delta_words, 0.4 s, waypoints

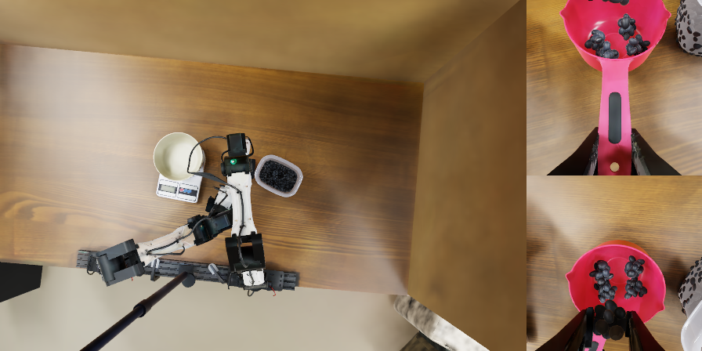R -85 1258 118, -8 99 8, 99 8 -9, 21. L -123 1303 28, 24 75 62, 93 1 -37, 20. Camera 1342, 0 100 7, 100 0 0

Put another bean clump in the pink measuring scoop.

R right 2 down 12 away 5 tipnear 2 tipright 1 open 5 L right 0 close 20
